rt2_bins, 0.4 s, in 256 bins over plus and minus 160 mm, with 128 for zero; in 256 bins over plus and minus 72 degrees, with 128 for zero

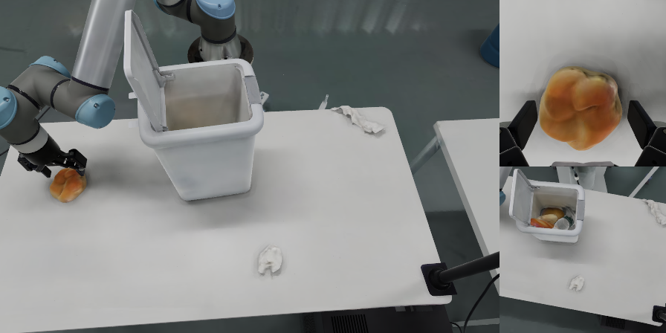R 632 -160 33, 0 0 -100, -48 88 0, 87. Camera 797 476 864, -43 -19 -88, -42 91 1

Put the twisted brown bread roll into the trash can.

0 128 127 114 128 128 128 0
